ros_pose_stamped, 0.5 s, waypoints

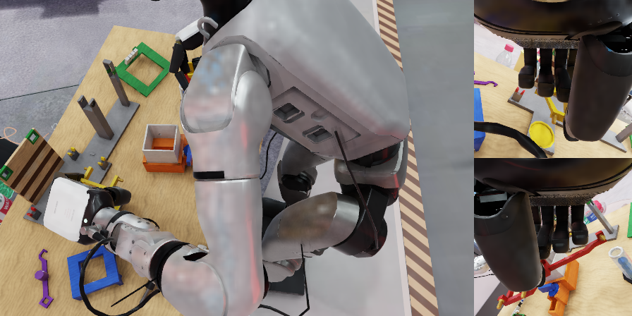R 104 -91 322, -21 77 -60, 89 41 20, 21, tips 6 93 209, -10 161 199, -14 79 131, -32 79 122, -51 87 115. L 261 126 264, 1 -81 -58, -97 14 -20, 58, tips -52 -79 190, -71 -190 183, -50 -79 119, -66 -78 108, -83 -83 96. Camera -54 359 879, 8 -48 -87, -99 -17 0
right_pose: {position: {x: 0.1044, y: -0.0909, z: 0.3218}, orientation: {x: -0.445, y: -0.777, z: -0.312, w: 0.317}}
right_gripper: {position: 0.0206}
right_thumb: {thumb_x: 0.0057, thumb_y: 0.0932, thumb_z: 0.2093}
right_index: {index_x: -0.0096, index_y: 0.1613, index_z: 0.1989}
right_middle: {middle_x: -0.0143, middle_y: 0.0786, middle_z: 0.1310}
right_ring: {ring_x: -0.0317, ring_y: 0.0794, ring_z: 0.1217}
right_little: {little_x: -0.0514, little_y: 0.0871, little_z: 0.1152}
left_pose: {position: {x: 0.2609, y: 0.1257, z: 0.2641}, orientation: {x: 0.549, y: -0.700, z: 0.361, w: 0.280}}
left_gripper: {position: 0.0585}
left_thumb: {thumb_x: -0.0525, thumb_y: -0.0789, thumb_z: 0.1904}
left_index: {index_x: -0.0710, index_y: -0.1898, index_z: 0.1834}
left_middle: {middle_x: -0.0497, middle_y: -0.0792, middle_z: 0.1191}
left_ring: {ring_x: -0.0656, ring_y: -0.0785, ring_z: 0.1080}
left_little: {little_x: -0.0833, little_y: -0.0833, little_z: 0.0958}

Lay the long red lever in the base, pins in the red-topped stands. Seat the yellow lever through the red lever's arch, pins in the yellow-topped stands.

right_pose: {position: {x: 0.1597, y: -0.0446, z: 0.3638}, orientation: {x: -0.425, y: -0.748, z: -0.388, w: 0.331}}
right_gripper: {position: 0.0000}
right_thumb: {thumb_x: 0.0058, thumb_y: 0.0929, thumb_z: 0.2092}
right_index: {index_x: -0.0095, index_y: 0.1610, index_z: 0.1988}
left_pose: {position: {x: 0.2094, y: 0.1677, z: 0.2816}, orientation: {x: 0.557, y: -0.742, z: 0.316, w: 0.198}}
left_gripper: {position: 0.0373}
left_thumb: {thumb_x: -0.0524, thumb_y: -0.0786, thumb_z: 0.1903}
